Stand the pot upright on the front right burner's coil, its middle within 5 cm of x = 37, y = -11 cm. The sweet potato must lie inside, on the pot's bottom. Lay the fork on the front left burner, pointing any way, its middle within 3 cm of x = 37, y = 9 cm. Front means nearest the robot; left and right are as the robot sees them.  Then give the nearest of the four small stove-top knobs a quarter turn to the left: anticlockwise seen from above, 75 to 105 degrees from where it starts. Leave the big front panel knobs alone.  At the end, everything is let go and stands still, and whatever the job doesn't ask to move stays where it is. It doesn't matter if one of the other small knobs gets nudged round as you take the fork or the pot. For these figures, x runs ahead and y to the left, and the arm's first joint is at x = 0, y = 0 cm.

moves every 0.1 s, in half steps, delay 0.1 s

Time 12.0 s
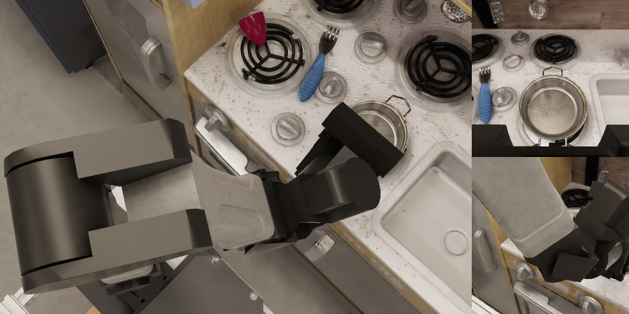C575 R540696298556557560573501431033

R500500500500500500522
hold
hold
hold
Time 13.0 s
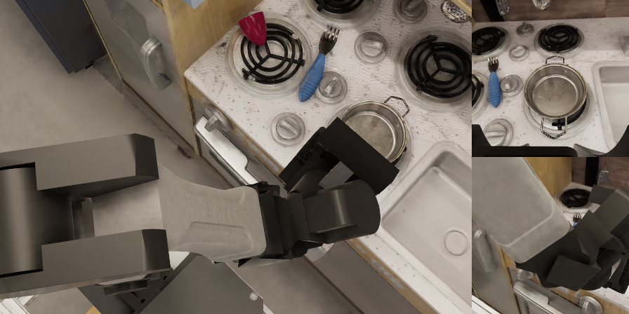C575 R532694292546561565577509437055

R485428550516438477500
R486446574516440477500
R492464563513456481500
R485476570512460489505
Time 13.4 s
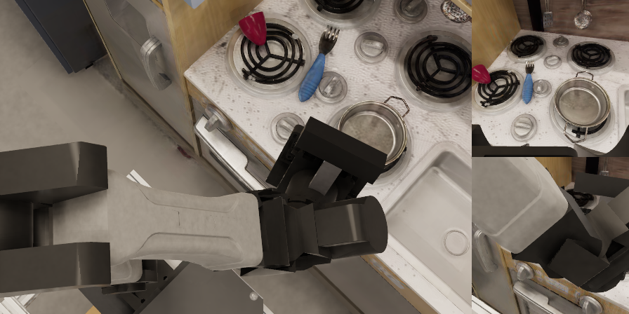C575 R528686299530552580592506461055

R481484577509460494505
R483488571507464496500
R486488572509464494500
R485488576509462494500
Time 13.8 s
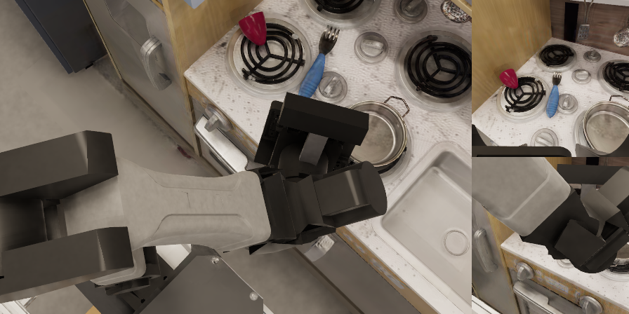C575 R523686309516549586598506479060

R487488570507466496500
R486490572509466496505
R483494579509462494505
R483496571507466496500
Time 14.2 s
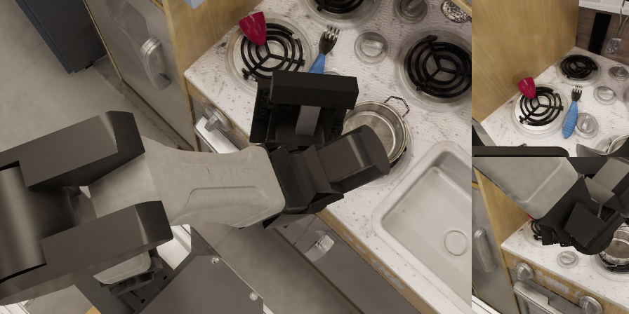C575 R519686320499545589600506498064

R483504569509466496500
R486508566509468496500
R485512566507468496500
R491506547505476497500
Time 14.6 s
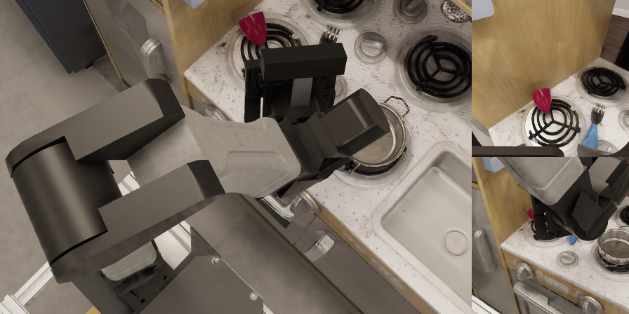C575 R515688329484542589599506515064

R496504542507480495500
R498504541507482496500
R494508542505480497500
R495506538504482497500
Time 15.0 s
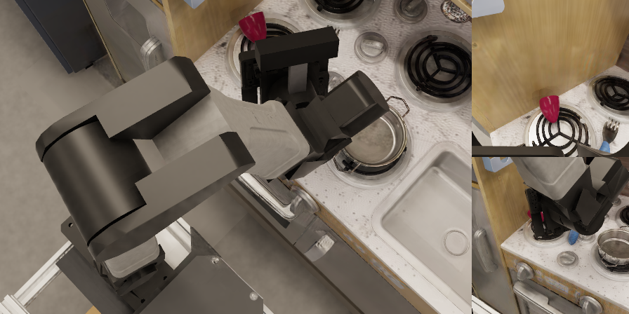C575 R513690334476540588597504524064

R498504533504486497500
R498506529504488499500
R495508527502488500500
R498508529502488500500
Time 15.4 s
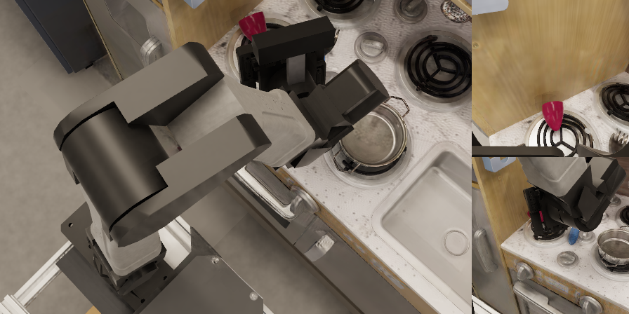C575 R512691336471539587595503530064

R500504529504488497500
R500504522502490500500
R502502518502494500500
R503502516
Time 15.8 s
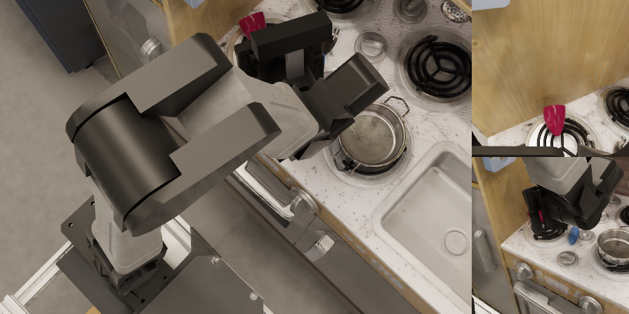C575 R512691338469539587594502533064

R503502514
R503502514
R503502514
R502500512
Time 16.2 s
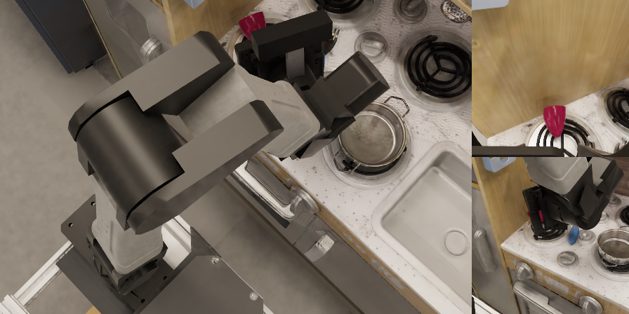C575 R512692339468538587594502534064

R502500508
R501500504
hold
hold
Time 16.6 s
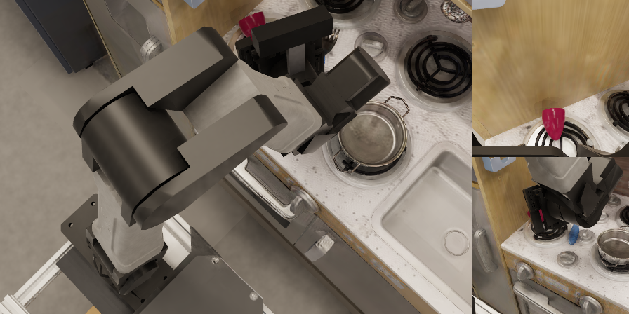C575 R512692340467538586594502535064

hold
R496510521
R491518536
R483524540495500505500
R485528527492504510500
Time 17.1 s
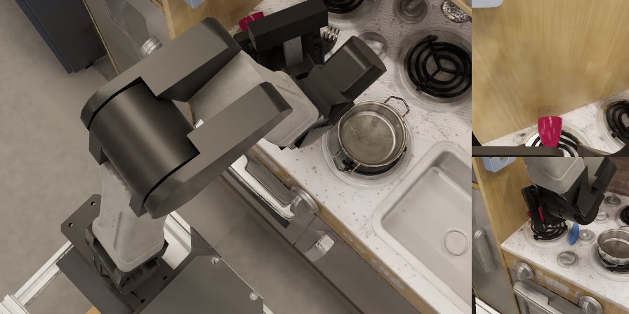C575 R510693346465536587592497538064

R494524522491508508500
R497518517491508506500
R496516513491508506500
R498514513493508504500
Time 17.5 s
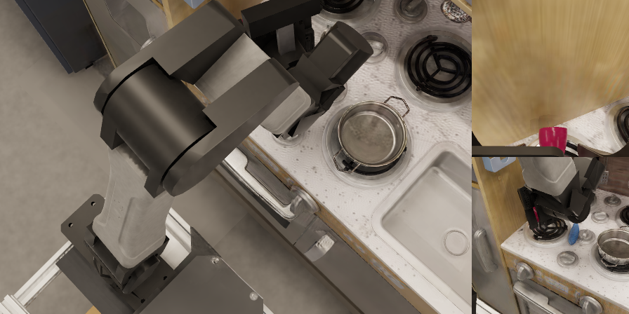C575 R509695350465537586593500538064

R500514512495508503500
R500516510495506503500
R498516511493506504500
R501512506495506503500
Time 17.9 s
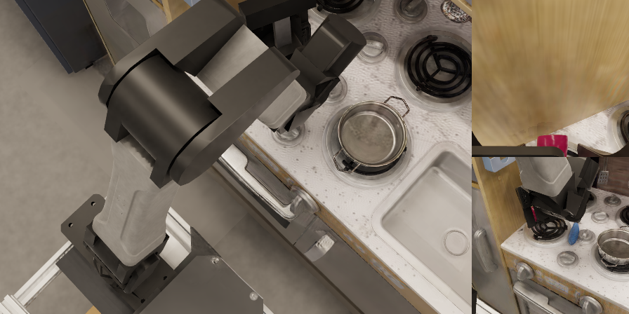C575 R508697352465537586593501537064

R503508504494506501500
R506506499494506501500
R505506497496506501500
R505506497496506501500
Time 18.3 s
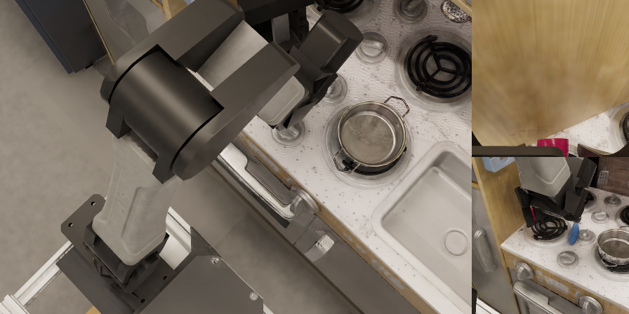C575 R508697353465537586593501537064

R505508495494506501500
R503508495496504501500
R501506496
R499504496
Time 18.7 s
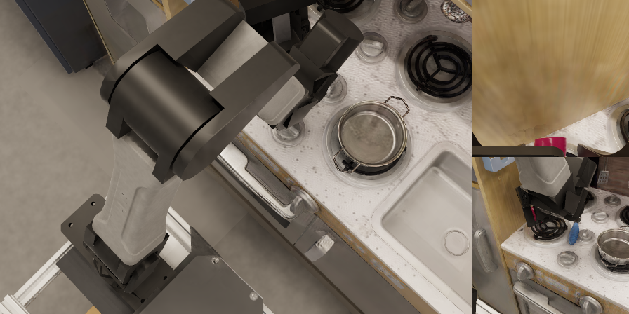C575 R508697353467538586594501535064

R497504496
R497504496
R497504496
R497504496
R497502496
R497502496
R497502496
R497502496
R497502496
R497502496
hold
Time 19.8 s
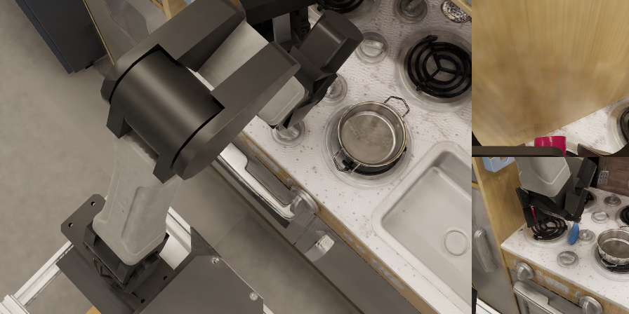C575 R508698353467538586594501535064

hold
hold
hold
hold
R500498500500500500460
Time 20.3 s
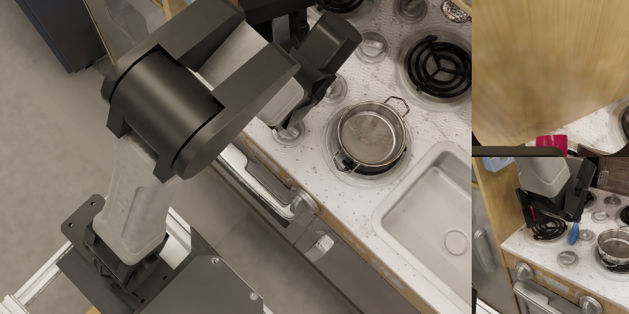C575 R508698353467539586594502535064

R500498500500500500460
R500498500500500500460
R500498502500500500466
R500498502500500500468
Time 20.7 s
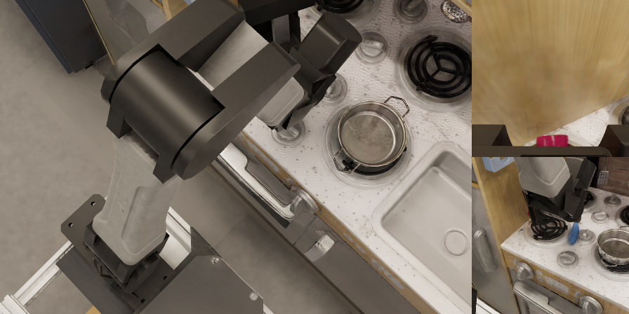C575 R508698353467539586594502535033

R500498500500500500468
R502498500500500500468
R516468477494504499490
R532438455487510498490
R557430448488512490490
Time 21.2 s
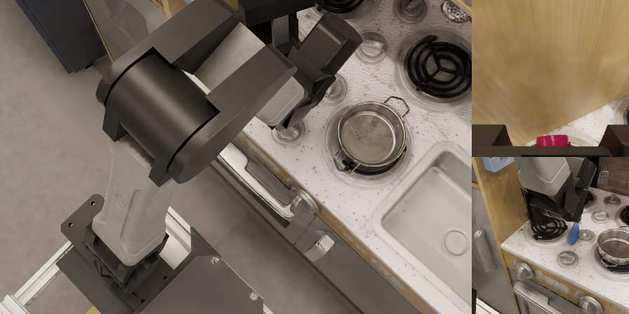C575 R505697347464543583593513533033

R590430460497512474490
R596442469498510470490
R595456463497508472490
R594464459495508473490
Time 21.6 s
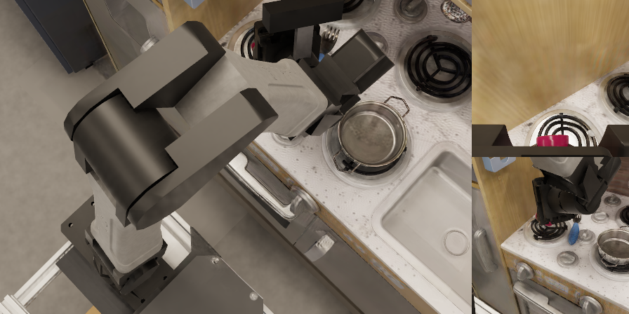C575 R515691336472551581596515524015

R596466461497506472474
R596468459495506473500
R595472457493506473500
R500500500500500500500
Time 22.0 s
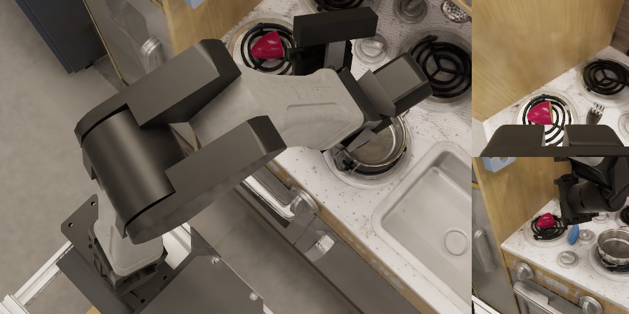C575 R525688329478556580597511519000

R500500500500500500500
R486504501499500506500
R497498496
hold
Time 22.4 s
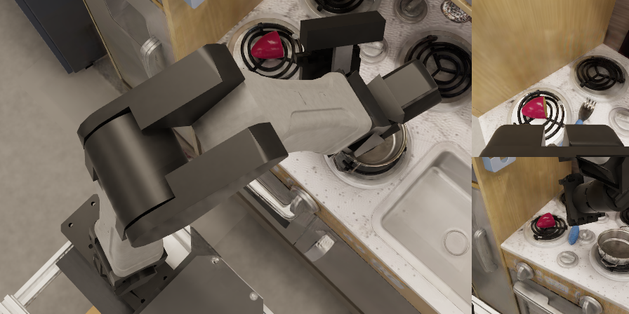C575 R525689329478556580598511519000

hold
R493498507495514505514
R488498513487526509508
R485498509480538514510
R485492509477544517500
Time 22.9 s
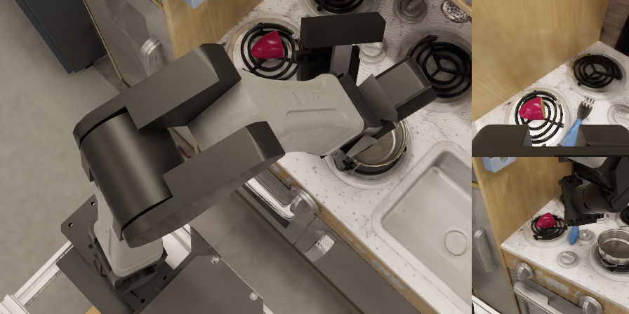C575 R524690330483558579598514511005

R493490505477550517511
R495492503477552517500
R495494503476552515509
R495492505476552515507
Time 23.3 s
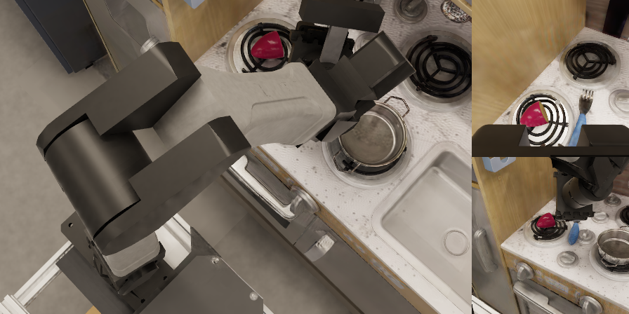C575 R522690332495566575597522488019

R497492507476554513509
R497490507478554511505
R499488506478554511509
R500486508478554511505
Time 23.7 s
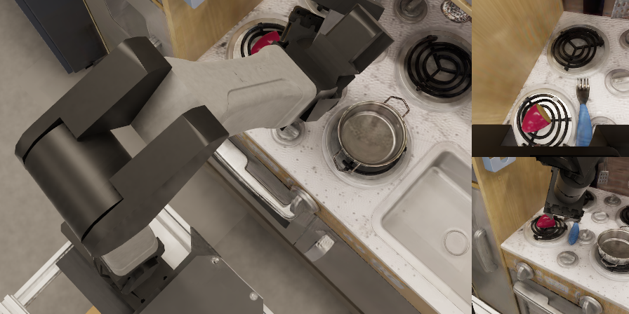C575 R519690333505576565589526463029

R502482510479554508509
R510472520482554503506
R515466526484554501509
R516466527484554503505
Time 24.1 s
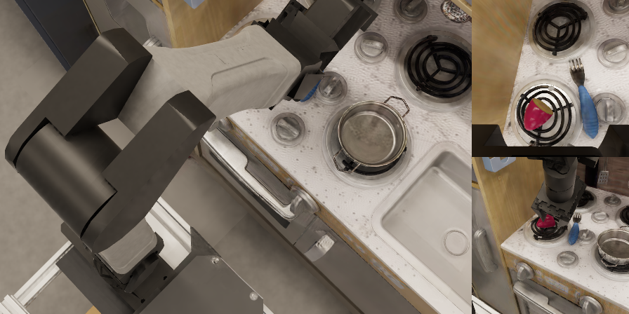C575 R515691333512585551576525440040

R513472526484554503509
R513478526484554503506
R512486520488540500500
R512488520490540502506
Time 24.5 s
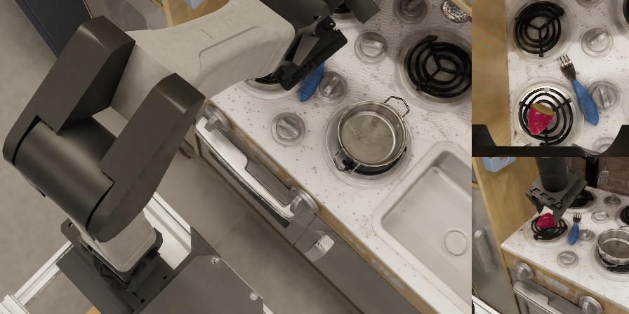C575 R514689335518590539560522423050

R510486520488540502505
R509486523490534502500
R507486525490534500505
R507486523488538502505
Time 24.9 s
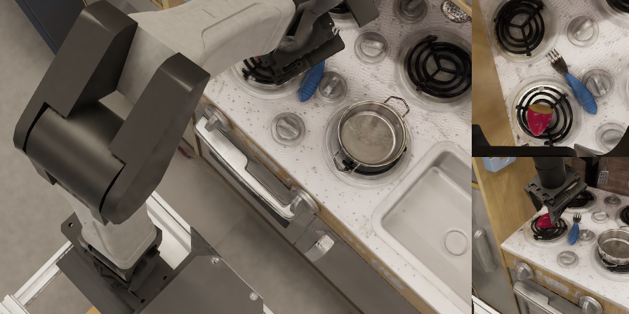C575 R513688335519594528546517413056

R507486523492532500500
R513486524497522496500
R514486520501514494500
R513488516501508496500
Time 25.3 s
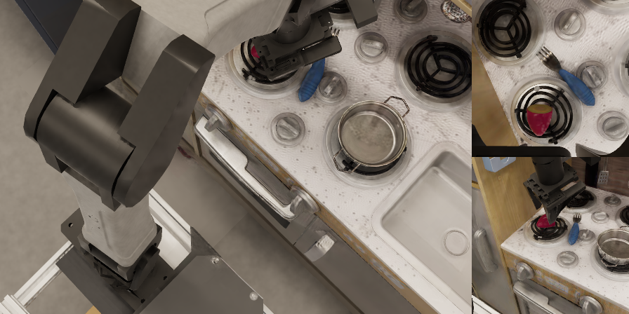C575 R512688336520596521534513407060

R511490514501504496500
R509490515
R509490515
R507490513
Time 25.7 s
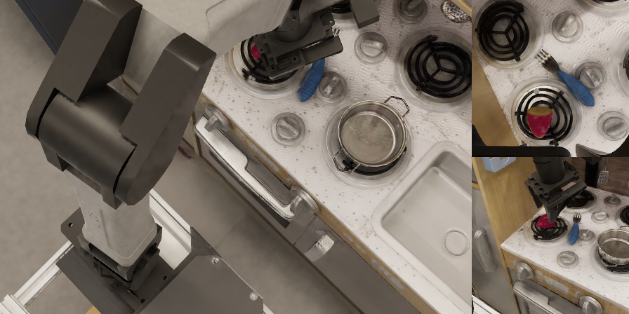C575 R513687337522595521533513407060

R504494507
hold
hold
hold
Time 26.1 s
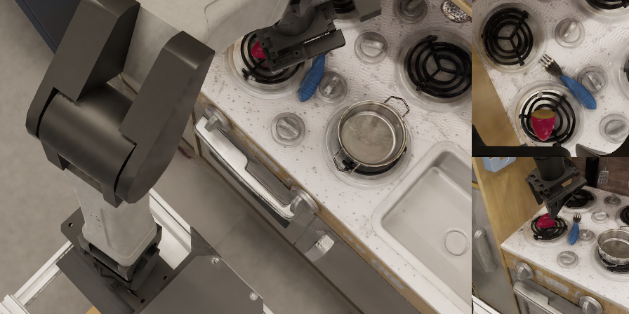C575 R514687338523595521533513406060

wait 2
R501518514
R501532524
R501540528
R503530524
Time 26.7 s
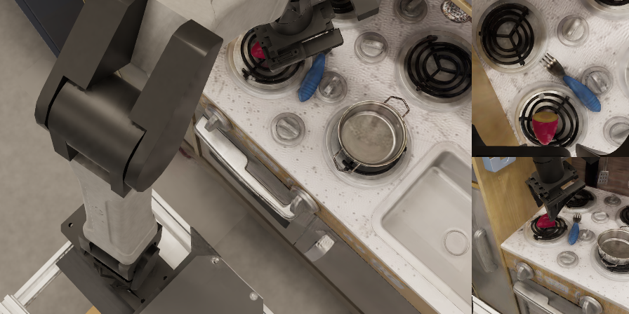C575 R513691341522596520534512407060

R510522518
R513518516
R513518512
R510516508
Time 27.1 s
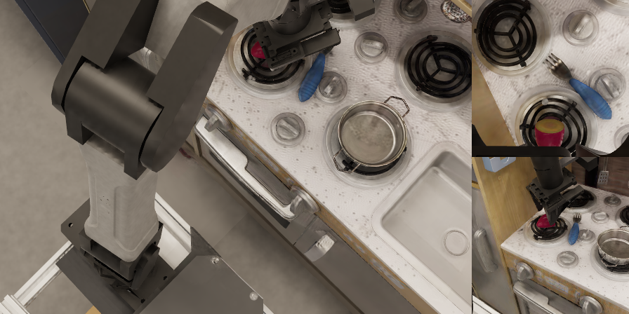C575 R514695343522595520533512407060

R509516506
R509516506
R511518506
R509514502
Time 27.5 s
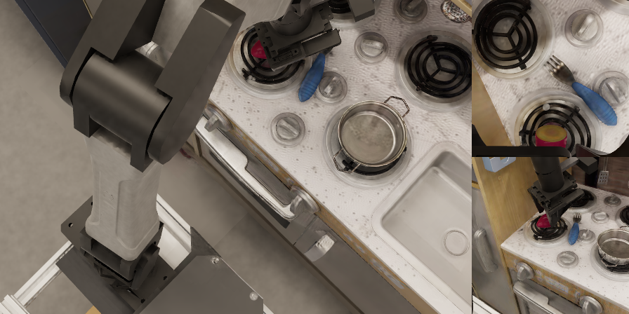C575 R514698344522595521533512407060

R506508501
R508502500
R508502500
R508502500
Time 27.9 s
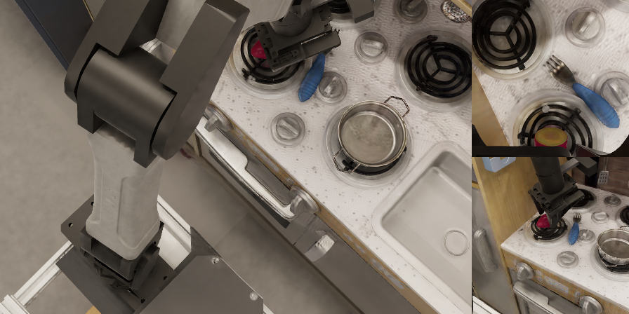C575 R515698344522595521533513407060

R504502499
R502502498
R500502498
R500502498
R499504496
R499502496
